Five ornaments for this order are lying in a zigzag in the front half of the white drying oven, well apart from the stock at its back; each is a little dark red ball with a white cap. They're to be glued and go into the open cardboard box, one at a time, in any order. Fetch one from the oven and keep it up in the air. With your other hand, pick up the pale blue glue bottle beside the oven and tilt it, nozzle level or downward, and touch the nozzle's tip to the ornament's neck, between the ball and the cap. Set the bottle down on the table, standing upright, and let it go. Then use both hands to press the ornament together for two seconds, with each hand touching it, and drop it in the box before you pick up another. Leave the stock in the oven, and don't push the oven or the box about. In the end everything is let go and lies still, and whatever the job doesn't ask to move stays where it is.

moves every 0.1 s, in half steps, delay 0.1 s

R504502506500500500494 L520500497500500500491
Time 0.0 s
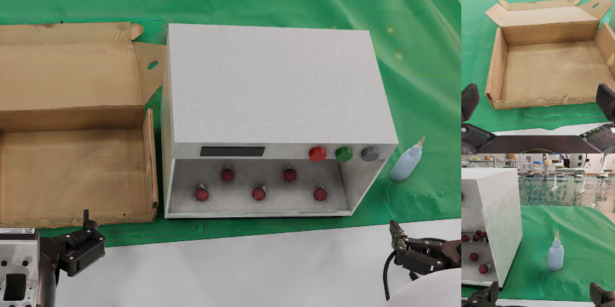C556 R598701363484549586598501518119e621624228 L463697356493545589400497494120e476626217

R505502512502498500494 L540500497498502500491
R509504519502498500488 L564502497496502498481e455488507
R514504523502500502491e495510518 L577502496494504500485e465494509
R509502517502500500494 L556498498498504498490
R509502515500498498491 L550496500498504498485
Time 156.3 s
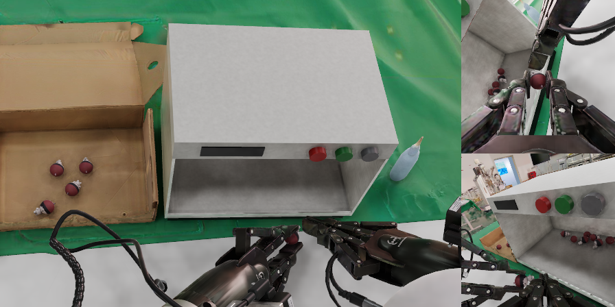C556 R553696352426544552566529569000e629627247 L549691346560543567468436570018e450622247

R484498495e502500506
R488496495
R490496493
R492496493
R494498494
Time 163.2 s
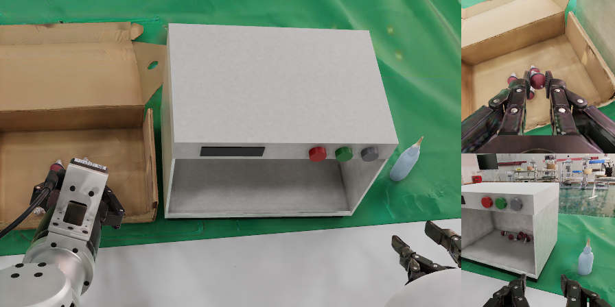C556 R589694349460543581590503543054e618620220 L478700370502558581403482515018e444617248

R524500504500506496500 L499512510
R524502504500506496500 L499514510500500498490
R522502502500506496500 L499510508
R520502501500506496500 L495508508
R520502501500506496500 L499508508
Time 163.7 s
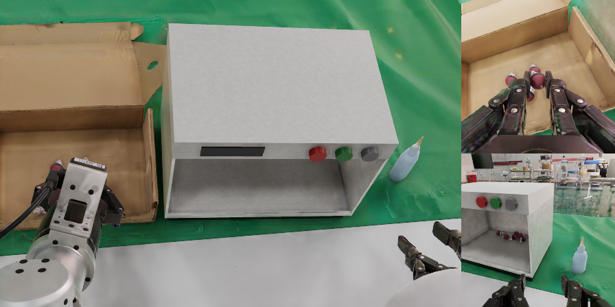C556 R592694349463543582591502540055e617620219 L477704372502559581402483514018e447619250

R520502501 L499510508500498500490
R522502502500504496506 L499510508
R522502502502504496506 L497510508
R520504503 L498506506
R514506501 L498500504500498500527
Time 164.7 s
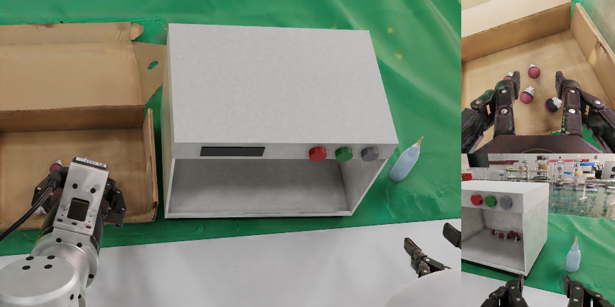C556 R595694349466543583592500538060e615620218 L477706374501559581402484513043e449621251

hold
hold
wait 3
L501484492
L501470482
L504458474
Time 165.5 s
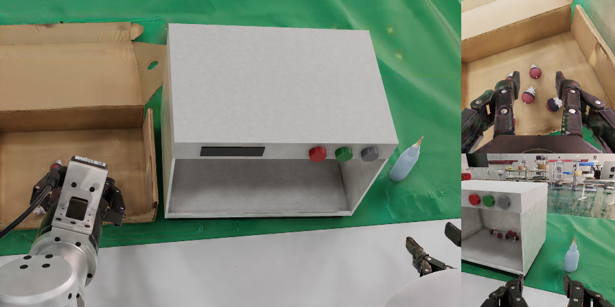C556 R595694350466543584593499538060e615620219 L477704373500559581402483513043e447620251

L506456470
L508456471500498498500
L508460469502498496500
L506464466502498494500
L502468466502496494500
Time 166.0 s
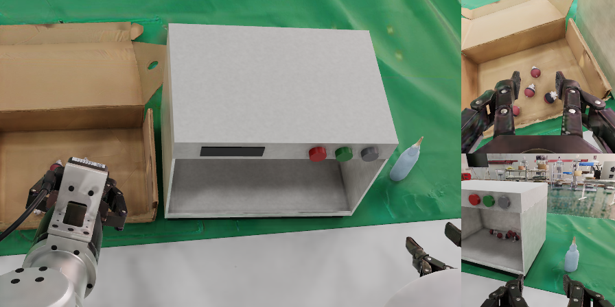C556 R595694350466543584593499538060e615620219 L478694367501558581402484512043e442614246

L504470466504496494506
L504476466505496492506
L501482464505494492507
L501482466505494492500
L502484466503494492505
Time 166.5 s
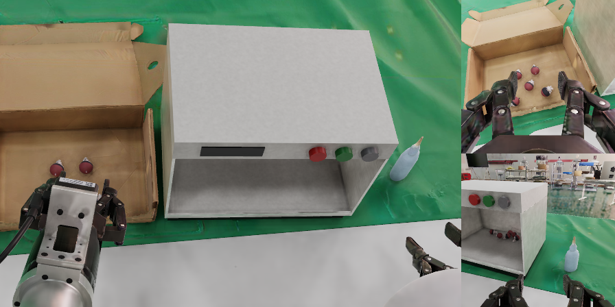C556 R595694350466543584593499538060e615620219 L478687359501555584401489508049e440610238

L502484470502496494500
L502486474504496494500
L502488474505496492500
L502490474503496492500
L504490478502496494500
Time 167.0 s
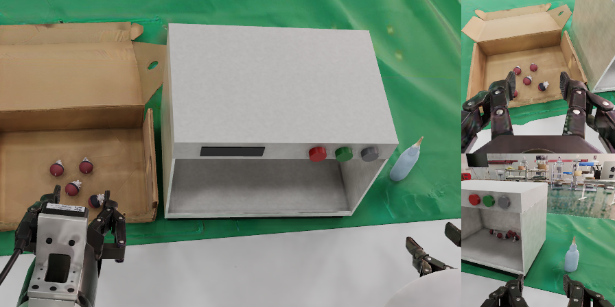C556 R595694350466543584593499538060e615620219 L479683351501551586400496503054e440607230

L501490482502496496505
L501492482502496496505
L501492484502498496505
L501494486502498496500
L500496494
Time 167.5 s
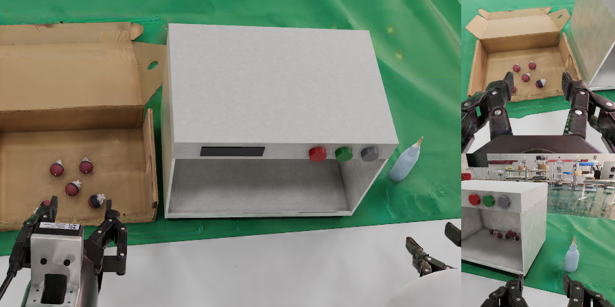C556 R595694350466543584593499538060e615620219 L479680347500549587400499501059e441606226

hold
hold
hold
hold
hold
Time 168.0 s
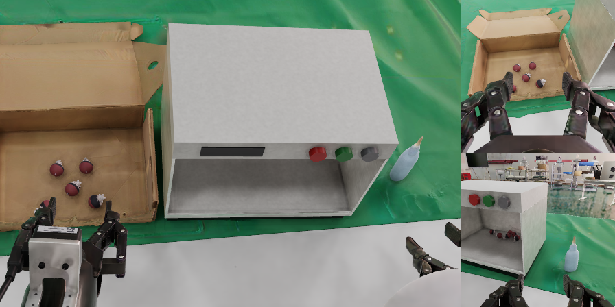C556 R595694350466543584593499538060e615620219 L479680347500549587400500500059e441605225

hold
hold
hold
hold
hold
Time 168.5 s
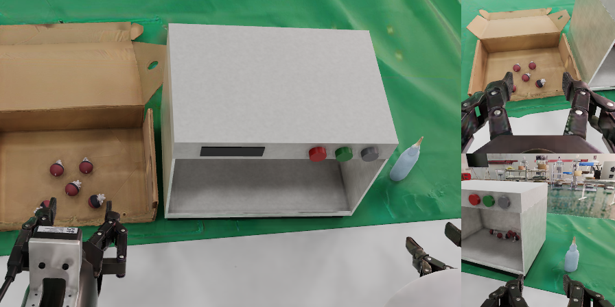C556 R595694350466543584593499538060e615620219 L479680347500549587400500500059e441605225

hold
hold
hold
hold
hold
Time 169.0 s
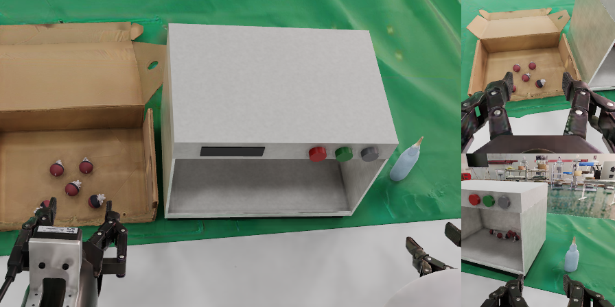C556 R595694350466543584593499538060e615620219 L479680347500549587400500500059e441605225

done
